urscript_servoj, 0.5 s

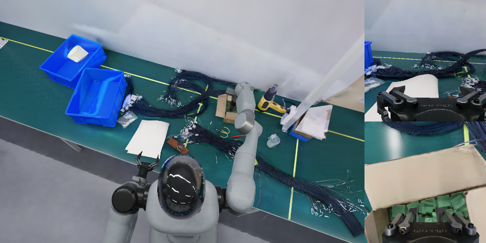R joints 16 76 -118 18 70 -11 -64, 683 -314 40, 8 12 -99, 93 -38 3, 33. L joints 135 -78 -37 -135 -11 -7 3, 306 208 168, 95 -18 -24, -18 -98 1, 102. Camera -119 -12 1398, 46 2 -89, 3 -100 -1
servoj([0.2820, 1.3205, -2.0527, 0.3098, 1.2165, -0.1912, -1.1157]) # right
rq_move(171) # right
servoj([2.3572, -1.3601, -0.6400, -2.3596, -0.1897, -0.1145, 0.0585]) # left
rq_move(0) # left

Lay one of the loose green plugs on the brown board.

servoj([0.2767, 1.3231, -2.0402, 0.3036, 1.2058, -0.1898, -1.1187]) # right
rq_move(169) # right
